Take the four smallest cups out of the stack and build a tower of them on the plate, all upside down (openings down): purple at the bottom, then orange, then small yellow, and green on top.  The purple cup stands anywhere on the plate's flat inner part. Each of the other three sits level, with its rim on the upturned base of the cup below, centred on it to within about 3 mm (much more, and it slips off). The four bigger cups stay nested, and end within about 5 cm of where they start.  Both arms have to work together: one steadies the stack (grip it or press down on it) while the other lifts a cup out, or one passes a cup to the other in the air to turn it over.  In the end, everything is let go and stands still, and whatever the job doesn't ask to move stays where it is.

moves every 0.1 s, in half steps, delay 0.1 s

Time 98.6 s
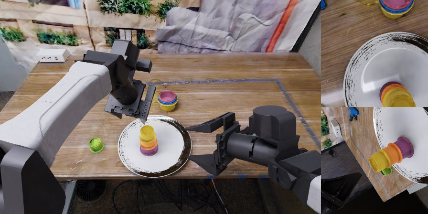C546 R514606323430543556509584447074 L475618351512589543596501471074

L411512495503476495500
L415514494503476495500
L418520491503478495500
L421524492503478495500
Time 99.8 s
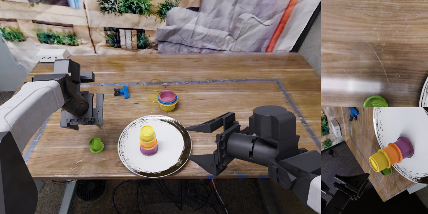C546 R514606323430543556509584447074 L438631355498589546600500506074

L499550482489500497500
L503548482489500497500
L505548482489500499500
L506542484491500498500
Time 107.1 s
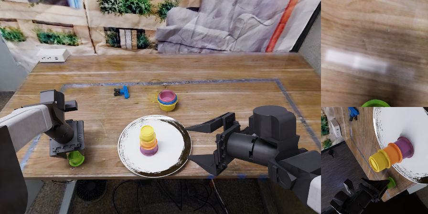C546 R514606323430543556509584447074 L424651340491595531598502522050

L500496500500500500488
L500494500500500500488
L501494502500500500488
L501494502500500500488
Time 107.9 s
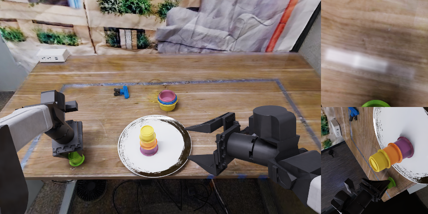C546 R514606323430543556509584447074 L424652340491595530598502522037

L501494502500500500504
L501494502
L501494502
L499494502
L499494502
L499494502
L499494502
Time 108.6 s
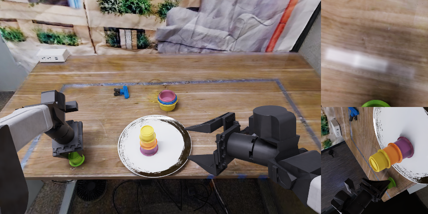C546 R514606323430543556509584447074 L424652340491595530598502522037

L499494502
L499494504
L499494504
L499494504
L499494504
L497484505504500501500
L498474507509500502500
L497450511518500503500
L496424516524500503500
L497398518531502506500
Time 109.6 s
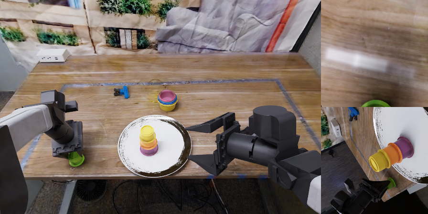C546 R514606323430543556509584447074 L424650340491595531598502522037

L499384517535502506500
L516388518531508506500
L534392515526512503500
L562398519519524501500
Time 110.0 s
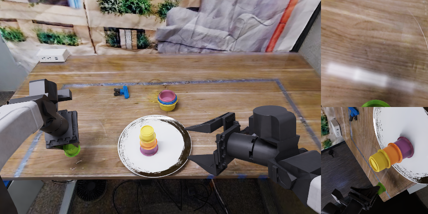C546 R514606323430543556509584447074 L425637341489590542598502521037

L581398520515530500500
L599394523512536499500
L607394523510540497500
L599408523510536497500
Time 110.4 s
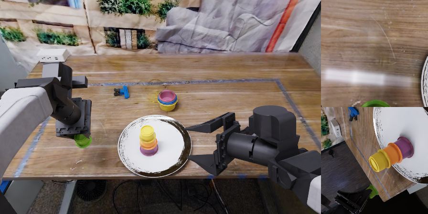C546 R514606323430543556509584447074 L439624342496590543600502506037

L590430523507534496500
L580456518503530495500
L582472516498528494500
L586474514500528494500
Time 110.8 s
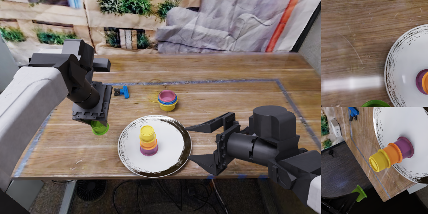C546 R514606323430543556509584447074 L454613344504590543599501489037

L588474516501526496500
L589476513500526494500
L592480515500524494500
L587484514500522494500
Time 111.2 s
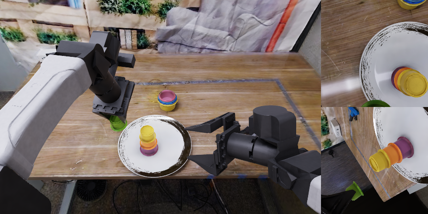C546 R514606323430543556509584447074 L469610345510591540597500475037

L587486512500520494500
L583488511500518494500
L557488510502512493500
L536496510500506494500
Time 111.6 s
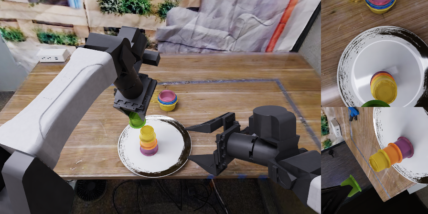C546 R514606323430543556509584447074 L482609347515592537593500464037

L523504508498504494500
L516520512497502497500
L515530510496502499500
L514528511
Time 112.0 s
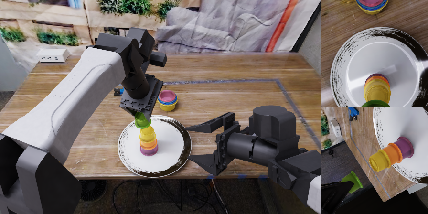C546 R514606323430543556509584447074 L485611347515592535593500462037

L512528511498500501500
L507528508
L506532505496500501500
L503532503494500502500
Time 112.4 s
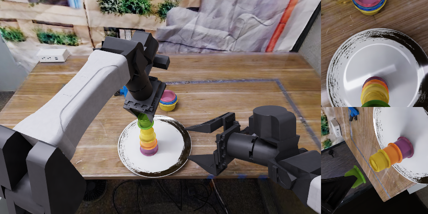C546 R514606323430543556509584447074 L486614349515592535592500462037

L503534503493500504500
L501534504495500504500
L501530504
L501522504
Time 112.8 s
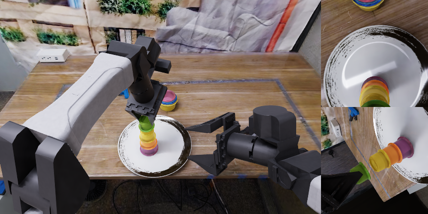C546 R514606323430543556509584447074 L487617349514594533592500461037

L501518502
L500516500
L500516500
L498516501
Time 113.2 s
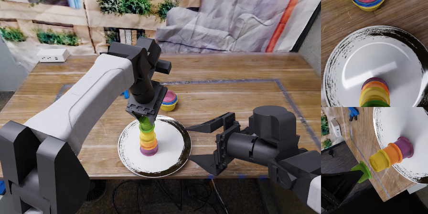C546 R514606323430543556509584447074 L487618349514594533592500461037

L499514502
L499514502
L500514500
L500514500
L501514502
L499512502
L499512502
L501512502
L501512502
L501512502
L499518502496500501500
L499524504495500504500
L499528504495500504500
L499518504
L499508502
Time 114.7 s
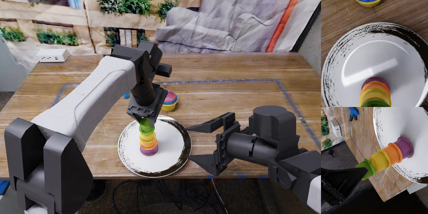C546 R514606323430543556509584447074 L487621349512595530592500461037

hold
hold
hold
hold
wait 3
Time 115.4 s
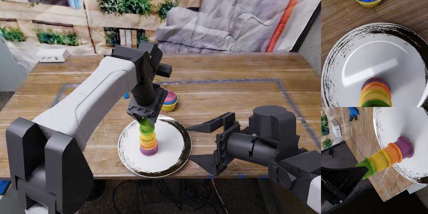C546 R514606323430543556509584447074 L487622350512594531592501461037

hold
hold
hold
hold
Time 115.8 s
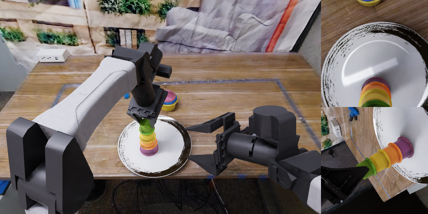C546 R514606323430543556509584447074 L487622350512595530592501461037

hold
L500506500
L500512500496500501500
L498514499
L499510498
L499506498
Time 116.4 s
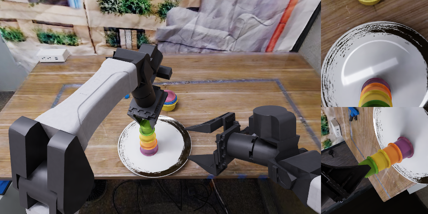C546 R514606323430543556509584447074 L487623350512595530592501461037

L499506498
L499506498
L499506498
L499506498
L499506498
L499506498
L499506498
L499506498
L499506498
L499506498
L499504498
L499504498496500501522
L499504498498500501522
L500502500498500501514
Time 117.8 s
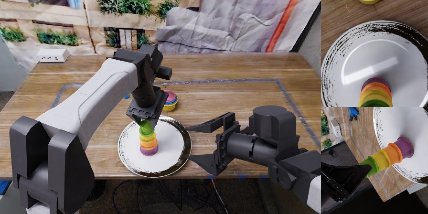C546 R514606323430543556509584447074 L487624350512595529592501461045

L501492502
L501488502
L501488502
L501488502
L501488502
L501488502
L501488502
L501488502
L501488502
L501488502
L501488502
L501488504
L501488504
L501488504
L501488504
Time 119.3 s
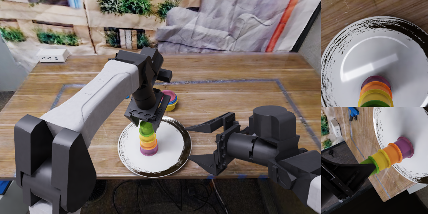C546 R514606323430543556509584447074 L487626349510596527592501461059

L503488503
L503488503
L503480503506500498500
L501470502507500496500
L500450500513500494500
L500430500519500492500
L497408490526500490500
L493390483530500487500
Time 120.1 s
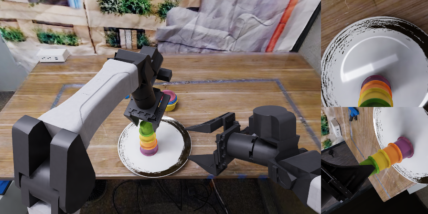C546 R514606323430543556509584447074 L486623349511595528592501461059

L485402465526500488515
L480434454519500492515
L483468457510500497506
L484488461
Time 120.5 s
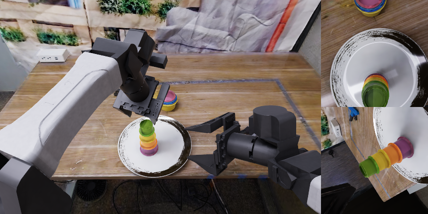C546 R514606323430543556509584447074 L485609344516590540592501462075

L485494465
L485492465
L487486470506500498500
L489484476506500498500
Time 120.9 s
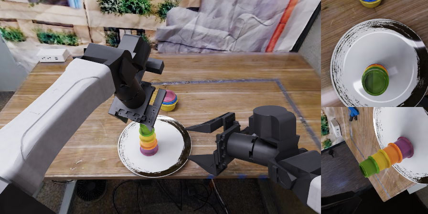C546 R514606323430543556509584447074 L482610339516591539592501462074

L492488481506500498500
L492490481
L492492479
L491492478
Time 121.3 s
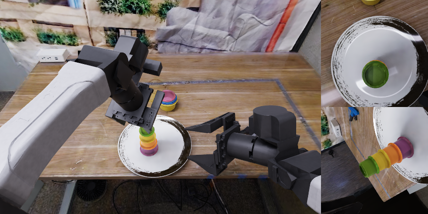C546 R514606323430543556509584447074 L481609336516590540592501462074

L492490481506500498500
L494490487
L496490493
L498492494
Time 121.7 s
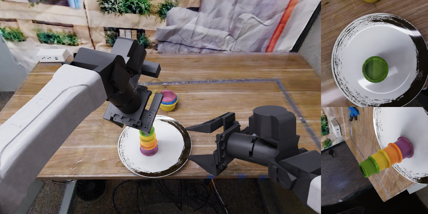C546 R514606323430543556509584447074 L481609335516590540592501462074

L498494494
L498494494
L496494495
L498494492
L498494492
L498492492
L496492495
L496492495
L498492494
L498492494
L498492494
L498492494
L498492494
L496492495
L499494496
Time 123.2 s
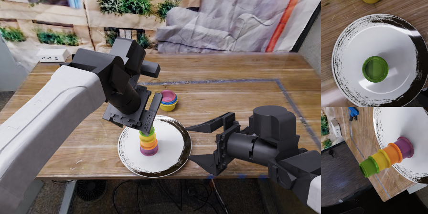C546 R514606323430543556509584447074 L480608334516590541592501462074

hold
hold
hold
hold
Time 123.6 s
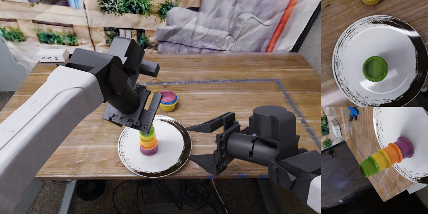C546 R514606323430543556509584447074 L480607334517589542592501462074

hold
hold
hold
hold
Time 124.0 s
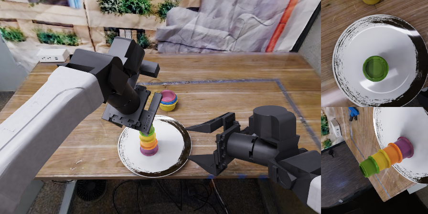C546 R514606323430543556509584447074 L480608334516589542592501462074

hold
hold
hold
hold
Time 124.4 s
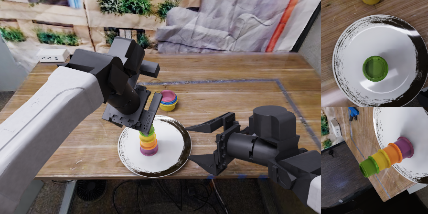C546 R514606323430543556509584447074 L480608334516589542592501462074

hold
hold
hold
hold
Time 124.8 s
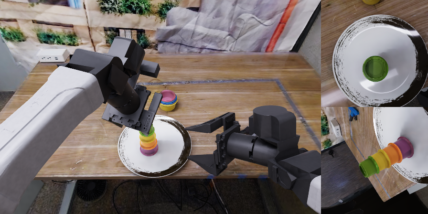C546 R514606323430543556509584447074 L480608334516589542592501462074

done
